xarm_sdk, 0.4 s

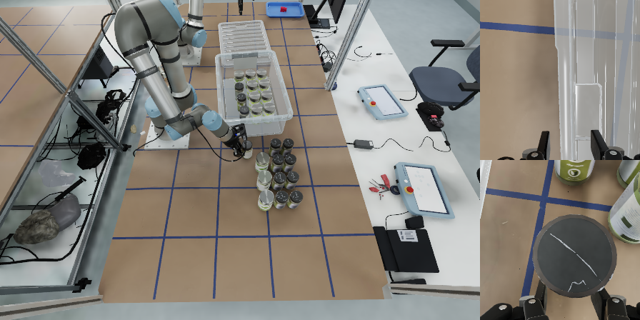R 425 -539 55, 40 6 -91, 15 -99 0, 46. L 432 801 97, 0 -1 -100, 9 -100 1, 44. Camera 427 -1133 997, -1 50 -87, 100 -1 -2
right.set_servo_cartesian([425.1, -539.1, 55.2, -179.8, -24.1, 8.6])
right.set_gripper_position(447)
left.set_servo_cartesian([432.5, 800.8, 97.0, 179.6, 0.2, 5.4])
left.set_gripper_position(422)

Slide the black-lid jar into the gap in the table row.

right.set_servo_cartesian([498.4, -522.5, 53.8, -179.9, -24.0, 8.7])
right.set_gripper_position(442)
left.set_servo_cartesian([432.5, 800.8, 96.9, 179.6, 0.2, 5.4])
left.set_gripper_position(428)
